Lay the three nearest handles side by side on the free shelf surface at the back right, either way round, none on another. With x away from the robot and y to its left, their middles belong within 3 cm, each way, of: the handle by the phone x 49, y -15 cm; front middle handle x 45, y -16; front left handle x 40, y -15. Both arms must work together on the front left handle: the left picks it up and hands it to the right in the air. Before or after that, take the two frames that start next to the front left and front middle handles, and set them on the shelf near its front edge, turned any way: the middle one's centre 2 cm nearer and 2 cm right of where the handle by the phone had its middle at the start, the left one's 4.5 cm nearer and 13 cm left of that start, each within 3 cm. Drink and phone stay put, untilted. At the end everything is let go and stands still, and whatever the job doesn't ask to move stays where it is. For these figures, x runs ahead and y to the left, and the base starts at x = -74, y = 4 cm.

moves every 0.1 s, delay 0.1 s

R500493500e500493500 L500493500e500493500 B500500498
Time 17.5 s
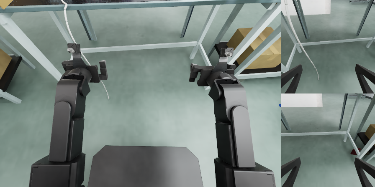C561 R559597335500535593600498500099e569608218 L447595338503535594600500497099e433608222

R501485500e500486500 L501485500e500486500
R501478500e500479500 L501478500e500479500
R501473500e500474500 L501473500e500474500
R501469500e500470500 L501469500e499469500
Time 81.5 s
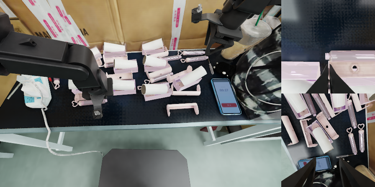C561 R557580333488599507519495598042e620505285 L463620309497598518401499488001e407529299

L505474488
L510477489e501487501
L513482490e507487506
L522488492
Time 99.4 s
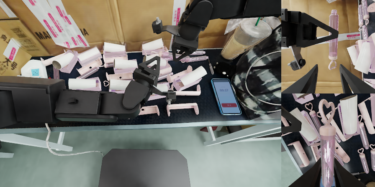C561 R534588332489599500522502598020e602507300 L514583322548492587502600508040e415569289

R555513537500492498490e514513494 L459502476
R555516536500491499490e510517497 L459502479e460489471
R550516536500492501490 L468503483e468492474
R550511536501492499490 L474503487
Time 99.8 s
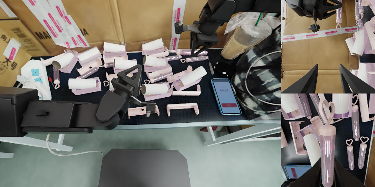C561 R554594343491600497501503600020e606511298 L499583314549493587501600507040e401566280

R540515531501495499490 L488499494
R528523524500496500490 L495500497
R513531514499497501490 L499502498
R505533509500500501490 L499502498
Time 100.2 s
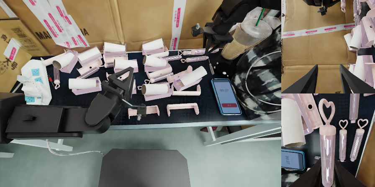C561 R570602353492600497490502599020e604517300 L495583312549494587501600506040e396564277

R501527504 L499502498
R497521501 L499502498
R496509503 L499502498
R496502503
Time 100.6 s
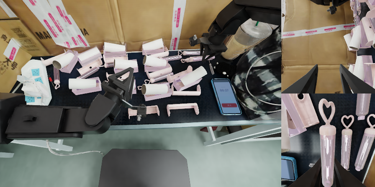C561 R572613353492600496489503599020e602524301 L495584312549494587501600506040e396564276

R496498503
R497498503
R497498502
R497498502
R497499502
R498499501
hold
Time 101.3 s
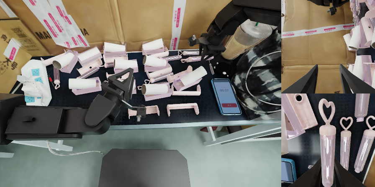C561 R571613354492600496489503599020e601525302 L495584312549495587501600506040e396564276

hold
hold
R500506501
R500514501
R499519499
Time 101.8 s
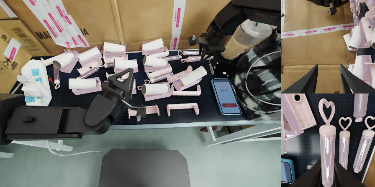C561 R571614355492600497489502599020e601526302 L495584312549495587501600506040e396564276

R498521498
R499517499
R500515499
R501514499
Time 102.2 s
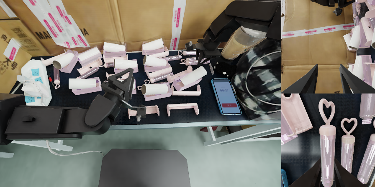C561 R571621355491600497489502599020e598530303 L495584312549495587501600506040e396564276

R502514498
R501510498
R501505498
R501502499
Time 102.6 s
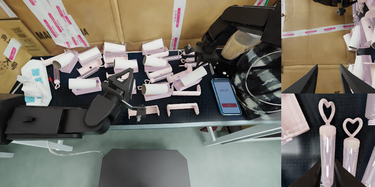C561 R571625355491600497489502599020e597532303 L495584312549495587501600506040e396564276

hold
hold
hold
R501502499
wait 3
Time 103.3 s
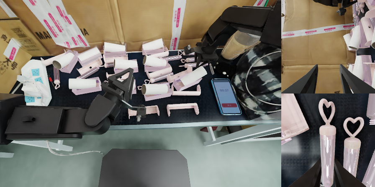C561 R571625355492600497489502599020e597532303 L495584312549495587501600506040e396564276

hold
R500500499499500500516
R500500500499500500516
R500499500500500500514
R500500503501500500505
R500500502
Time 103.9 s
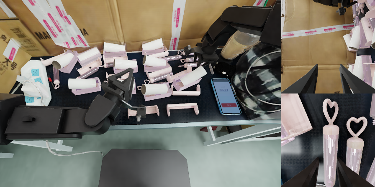C561 R570625354491599495489504599032e597532304 L495584312549495587501600506040e396564276

R501500503
R500500502
R501495503
R500489504
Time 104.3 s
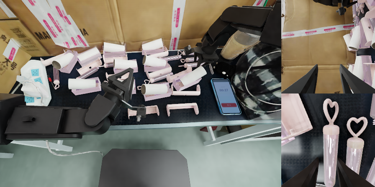C561 R570625354491599495488504599033e597532304 L494584312549495587501600506040e396564276

R501483504
R500479504
R500468505
R502461503
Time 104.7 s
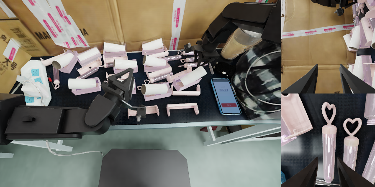C561 R570621354492600495489504599035e597530303 L494584312549495587501600506040e396564276

R503454501
R502451498
R502455489
R502460481
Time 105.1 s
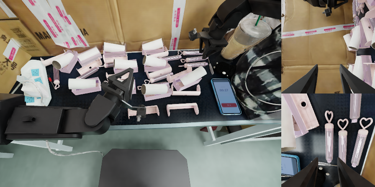C561 R570605354491600496490504599035e602521301 L494584312549495587501600506040e396564276

R502471480
R501477484
R498486491e511494492
R499492496e507498495
